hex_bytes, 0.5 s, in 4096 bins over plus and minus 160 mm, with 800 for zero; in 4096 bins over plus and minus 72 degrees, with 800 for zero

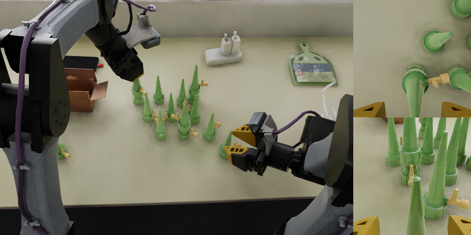R 143 636 387, -85 24 48, 49 0 87, 41. L -96 576 554, 34 92 19, 51 -1 -86, 34. Camera 705, 2 81 58, 100 -2 0

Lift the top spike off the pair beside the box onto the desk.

7FA8048007FD7FB8008CD7FF80380A7FF7FF801AF8
